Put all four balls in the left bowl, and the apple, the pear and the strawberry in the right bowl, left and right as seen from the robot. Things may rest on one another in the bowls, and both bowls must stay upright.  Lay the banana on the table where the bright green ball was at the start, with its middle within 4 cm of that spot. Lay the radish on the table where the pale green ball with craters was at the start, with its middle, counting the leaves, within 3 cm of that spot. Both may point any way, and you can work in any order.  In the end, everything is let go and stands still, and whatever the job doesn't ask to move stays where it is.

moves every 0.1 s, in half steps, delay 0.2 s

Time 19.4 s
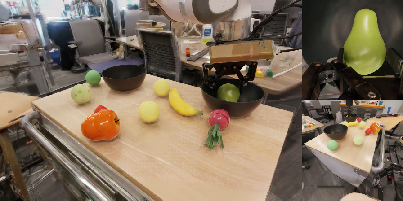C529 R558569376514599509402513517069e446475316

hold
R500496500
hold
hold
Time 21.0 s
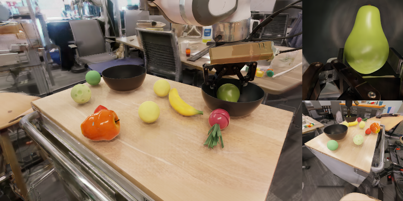C529 R559569377515598509402513517069e446476317

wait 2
R493472498
R488448495
R472428489499502504500
R455414481498504507500
R436422472498506509500
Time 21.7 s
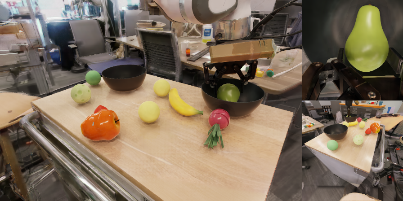C529 R558566377515598509402514517069e444474316

R421432464496508507500
R407454457494510508500
R398468454492510508500
R391482451492510508505
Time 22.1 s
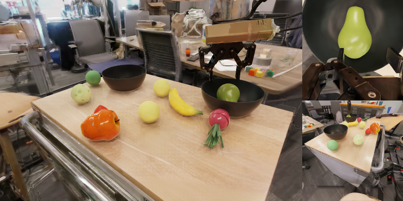C529 R551555375512599510402510518069e439465313

R391488451494512508505
R393492451493512506507
R397494452495512504500
R398494454494510502506
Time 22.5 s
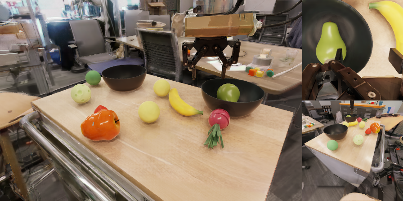C529 R538554370507599507402506521075e432457310

R400496455494510502500
R401494457494510502507
R401494459496510501500
R403492458496510501505
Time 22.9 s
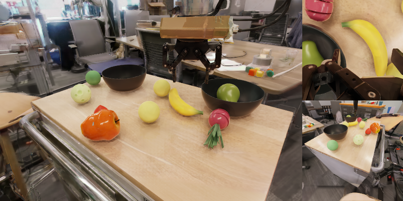C529 R523555364503600504403502525081e424448303

R408492459496508499500
R431490467498506499500
R441490473497506497500
R450490477497506497500
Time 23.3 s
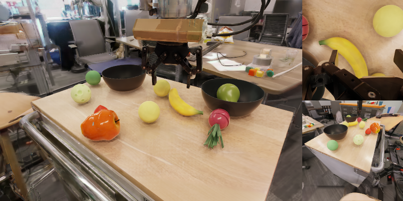C529 R510555359500600502404499528087e419443297

R457490479497506497500
R462490484496506495500
R473490487496504495500
R478490489498504494500
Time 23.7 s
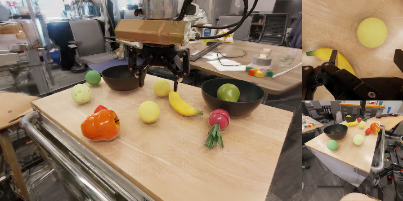C529 R503556357498600502405497530087e416440292

R483490490498504494500
R483490490496504493500
R483488490496504493500
R483488492496504493500
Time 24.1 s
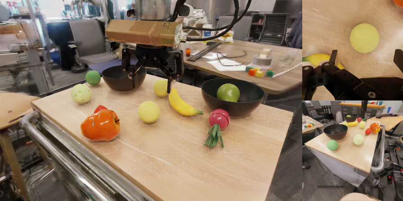C529 R499556355497600501405496531087e414439290

R488488495498502494500
R493488496498502494500
R499488496498502492500
R501490498498502492500
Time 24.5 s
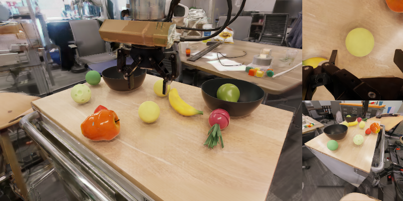C529 R497556354496600501405496532087e413438288

R502490499498502492500
R504490501498502492500
R501490502498502494500
R499492502
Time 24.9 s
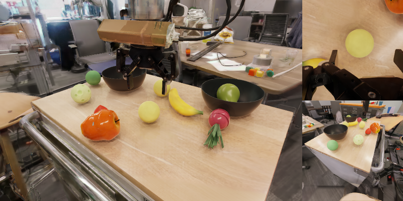C529 R497555354498600500405498532087e413438287

R498496501
hold
hold
hold
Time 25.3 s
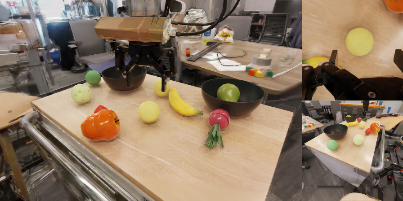C529 R496554354500600500406500533087e412437286

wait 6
R504522501
R505544503
R505568505
R504584507
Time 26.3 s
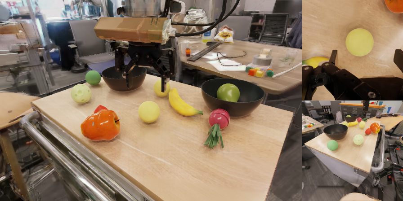C529 R497555354500600500406500533087e413438287

R504588507
R505584509
R504568507
R504552507
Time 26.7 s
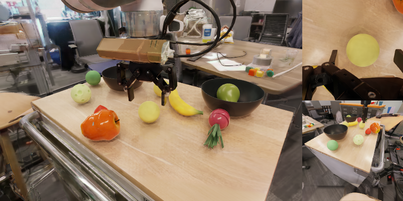C529 R497567354501600499406501534087e415440292

R504536507
R504524507
R502516508505498503460
R502510508505498503460
